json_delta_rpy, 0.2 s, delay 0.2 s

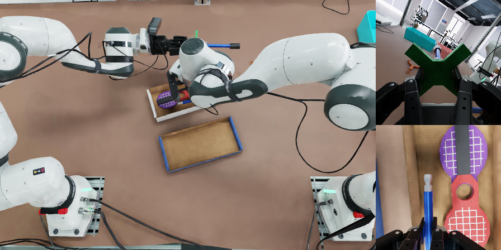R 386 37 55, -5 1 -100, 97 22 -4, 13. L 556 35 203, -5 -100 3, -86 6 50, 50. Camera -65 22 1036, 33 4 -94, 1 -100 -4

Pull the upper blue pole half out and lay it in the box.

{"right": {"position": {"x": 0.0, "y": 0.3, "z": -4.4}, "rotation": {"roll": -0.1, "pitch": 0.3, "yaw": -0.2}, "grip": 0.00}, "left": {"position": {"x": 0.0, "y": -9.3, "z": 0.4}, "rotation": {"roll": -0.2, "pitch": 0.1, "yaw": 0.0}, "grip": 0.11}}
